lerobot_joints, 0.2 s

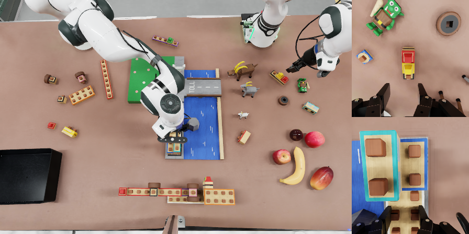R joints 40 63 4 -49 -4 114 46, 582 11 60, 0 0 -100, -3 -100 0, 46. L joints 9 -22 10 -162 -3 126 -22, 273 601 130, -21 -17 -96, 67 -74 -2, 48. Camera 855 34 1047, -33 -1 -94, 0 100 -2
{"right_j1.pos": 39.8, "right_j2.pos": 63.3, "right_j3.pos": 4.3, "right_j4.pos": -49.2, "right_j5.pos": -3.6, "right_j6.pos": 113.6, "right_j7.pos": 45.6, "right_grip.pos": 51, "left_j1.pos": 8.7, "left_j2.pos": -21.9, "left_j3.pos": 10.2, "left_j4.pos": -162.4, "left_j5.pos": -2.7, "left_j6.pos": 126.4, "left_j7.pos": -22.1, "left_grip.pos": 54}

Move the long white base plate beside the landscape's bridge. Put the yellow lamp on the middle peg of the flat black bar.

{"right_j1.pos": 39.8, "right_j2.pos": 63.6, "right_j3.pos": 4.2, "right_j4.pos": -48.9, "right_j5.pos": -3.6, "right_j6.pos": 113.5, "right_j7.pos": 45.5, "right_grip.pos": 6, "left_j1.pos": 8.6, "left_j2.pos": -21.9, "left_j3.pos": 10.2, "left_j4.pos": -162.2, "left_j5.pos": -2.8, "left_j6.pos": 126.2, "left_j7.pos": -22.0, "left_grip.pos": 53}
